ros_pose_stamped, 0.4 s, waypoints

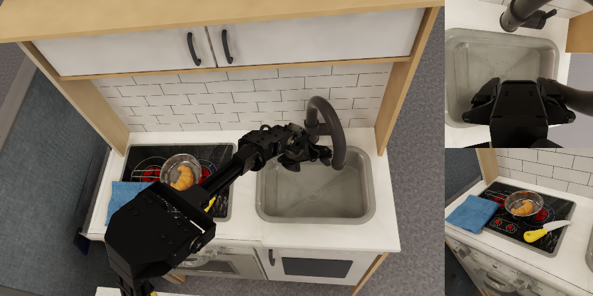R 347 -244 142, 22 -31 -93, 9 -94 34, 55. Camera 1 -237 808, 48 23 -85, 13 -97 -19
pose: {position: {x: 0.3471, y: -0.2440, z: 0.1416}, orientation: {x: 0.979, y: 0.061, z: 0.100, w: 0.165}}
gripper: {position: 0.0551}

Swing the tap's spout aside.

pose: {position: {x: 0.3536, y: -0.2712, z: 0.1453}, orientation: {x: 0.978, y: 0.044, z: 0.110, w: 0.172}}
gripper: {position: 0.0556}
